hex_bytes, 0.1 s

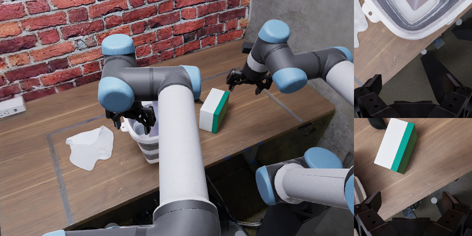R 234 664 810, -10 95 30, 99 12 -5, 85. L -138 652 615, 1 100 0, 97 -1 -25, 85. Camera 958, 0 70 71, 100 1 0

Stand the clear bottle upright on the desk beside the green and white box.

7B974281C87E8E8790001800800800800800800003
